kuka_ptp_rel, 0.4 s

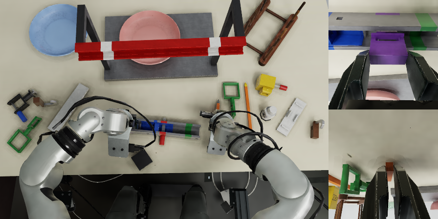R joints -79 -59 95 8 -50 -12 36, 364 -174 14, 49 -6 -87, 11 99 0, 8. L joints -78 46 -63 13 33 -49 -72, 326 87 63, 25 -3 -97, 8 100 -1, 38. Camera 136 -21 830, 28 1 -96, 2 -100 0

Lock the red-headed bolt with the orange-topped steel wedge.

R: GRIP(0.0)
L: PTP_REL {A1 1.35, A2 -0.65, A3 -0.33, A4 0.76, A5 2.69, A6 0.19, A7 2.11}
L: GRIP(0.0)
